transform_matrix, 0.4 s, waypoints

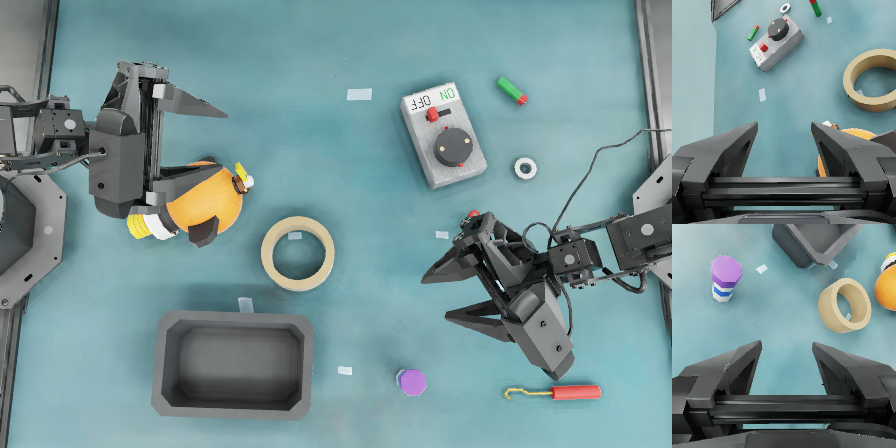R -96 -104 101, -19 71 -68, 70 58 41, 50. L 69 161 166, 18 -81 -55, -85 15 -50, 52. Camera -151 35 781, 20 -2 -98, 0 -100 2
right matrix: -0.684 0.704 -0.191 -0.096 0.397 0.579 0.712 -0.104 0.612 0.412 -0.676 0.101; gripper: 0.050
left matrix: -0.491 -0.852 0.183 0.069 -0.561 0.149 -0.814 0.161 0.666 -0.502 -0.551 0.166; gripper: 0.052

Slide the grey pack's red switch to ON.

right matrix: -0.901 0.432 -0.046 -0.020 0.343 0.773 0.535 -0.104 0.267 0.466 -0.844 0.102
left matrix: -0.815 -0.564 0.134 0.041 -0.434 0.440 -0.786 0.203 0.385 -0.699 -0.603 0.159
